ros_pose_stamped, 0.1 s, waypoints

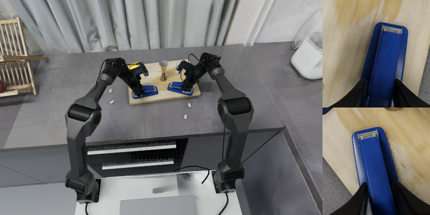R 440 -169 56, 20 34 -92, 86 -52 -1, 30. L 433 58 55, 16 -36 -92, -94 -34 -3, 29. Camera -177 -13 781, 56 -3 -83, -7 -100 -1
right_pose: {position: {x: 0.4403, y: -0.1692, z: 0.0561}, orientation: {x: -0.853, y: -0.481, z: -0.177, w: 0.103}}
right_gripper: {position: 0.0295}
left_pose: {position: {x: 0.4332, y: 0.0578, z: 0.0548}, orientation: {x: 0.799, y: -0.567, z: 0.174, w: 0.103}}
left_gripper: {position: 0.0292}

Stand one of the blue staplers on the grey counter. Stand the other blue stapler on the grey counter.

right_pose: {position: {x: 0.4404, y: -0.1698, z: 0.0561}, orientation: {x: -0.854, y: -0.479, z: -0.177, w: 0.103}}
right_gripper: {position: 0.0281}
left_pose: {position: {x: 0.4342, y: 0.0581, z: 0.0557}, orientation: {x: 0.800, y: -0.565, z: 0.175, w: 0.102}}
left_gripper: {position: 0.0279}
